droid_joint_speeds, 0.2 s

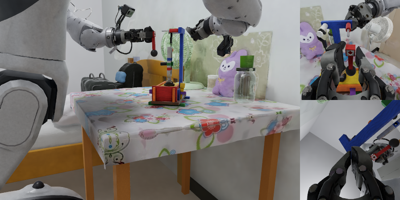R joints -13 -54 1 -58 93 26 61, 501 -43 273, 0 99 -13, -71 -9 -70, 0. L joints 52 -34 -8 -120 43 28 26, 375 43 271, 75 -66 6, -66 -75 -1, 17. Camera -22 -813 207, 41 89 -20, 91 -42 0

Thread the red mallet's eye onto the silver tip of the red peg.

[0.00, -0.01, 0.01, -0.01, 0.01, 0.00, -0.02, 1.00, -0.06, -0.08, -0.15, -0.08, -0.27, 0.03, -0.31, 0.98]
